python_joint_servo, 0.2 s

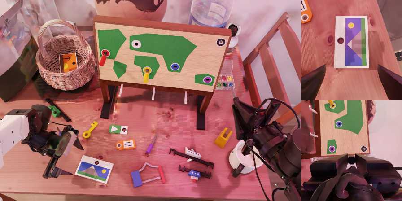R joints 11 45 52 -19 -10 98, 295 -214 344, 91 36 -22, 27 -9 96, 14. L joints 0 101 59 -56 30 109, 260 220 42, -14 -50 -85, -96 27 0, 82. Camera 0 4 849, 52 -3 -85, -1 -100 3
right.servo_j([0.188, 0.793, 0.911, -0.331, -0.176, 1.707])
right.gripper.move(0.014)
left.servo_j([0.008, 1.765, 1.032, -0.983, 0.529, 1.898])
left.gripper.move(0.082)

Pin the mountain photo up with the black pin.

right.gripper.move(0.000)
left.servo_j([0.008, 1.765, 1.032, -0.985, 0.530, 1.898])
left.gripper.move(0.084)
